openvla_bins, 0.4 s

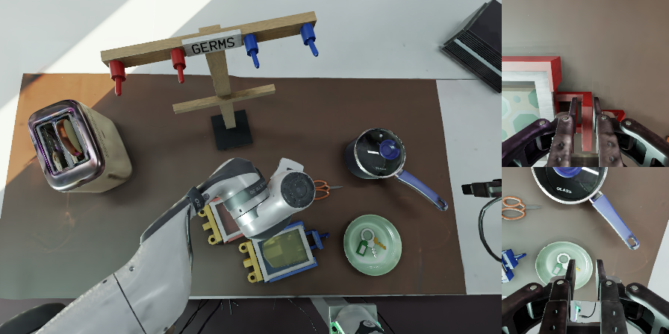R 476 47 446, -2 15 99, 100 -8 3, 23. L 71 91 735, -5 15 99, 92 -37 10, 21. Camera 763, 2 -15 -99

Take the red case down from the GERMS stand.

128 128 128 128 128 128 68 128 127 119 129 129 128 77
